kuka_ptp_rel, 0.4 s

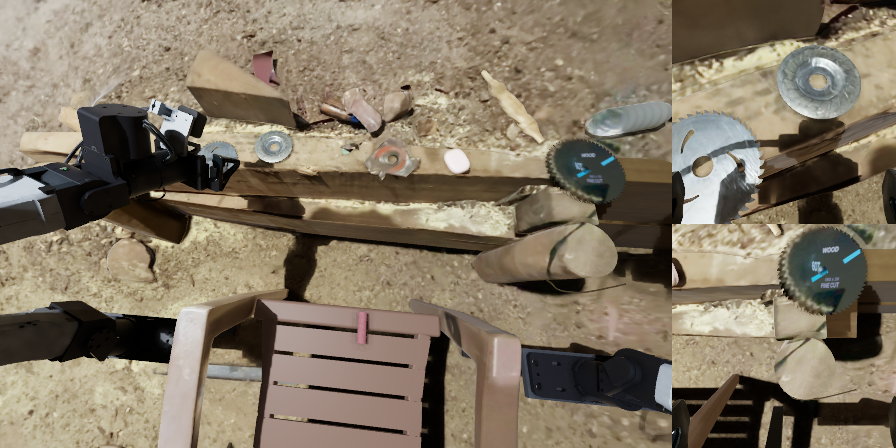R joints -12 77 97 -85 -6 -11, 270 -470 305, 44 1 -90, 1 -100 -1, 98. L joints -20 81 40 0 2 -1, 359 294 107, 70 -28 -66, -35 -94 2, 98. Camera 60 1 564, 34 6 -94, 8 -100 -4

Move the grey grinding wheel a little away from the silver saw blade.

L: PTP_REL {A1 -2.92, A2 11.85, A3 -1.79, A4 17.69, A5 -0.21, A6 0.60}
